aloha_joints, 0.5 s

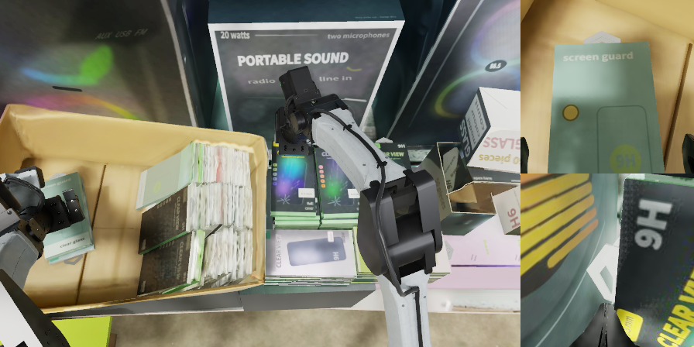R joints 17 133 112 -43 -6 108, 528 -53 798, 39 23 -89, -92 5 -39, 0. L joints 35 101 56 -5 11 13, 379 453 798, 63 20 -75, 30 -95 0, 97. Camera 48 23 1537, 47 -3 -88, -5 -100 0
[0.610, 1.756, 0.972, -0.086, 0.199, 0.230, 0.99, 0.289, 2.324, 1.960, -0.755, -0.110, 1.892, 0.00]

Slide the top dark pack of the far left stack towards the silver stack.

[0.610, 1.756, 0.972, -0.088, 0.203, 0.231, 1.00, 0.282, 2.327, 1.972, -0.800, -0.167, 1.890, 0.00]
